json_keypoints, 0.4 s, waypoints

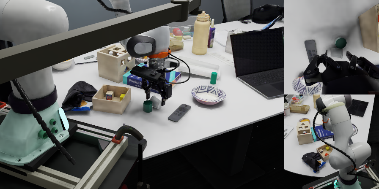R 460 -196 28, -4 0 -100, 30 95 -1, 79. Camera -514 -541 666, 80 33 -50, 39 -92 0
{"arm": {"points": [464.8, -196.3, 147.7, 445.1, -243.1, 28.2, 474.8, -148.4, 27.4]}}

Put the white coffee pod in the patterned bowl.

{"arm": {"points": [459.3, -195.7, 134.4, 444.0, -243.1, 14.6, 472.4, -148.6, 14.2]}}
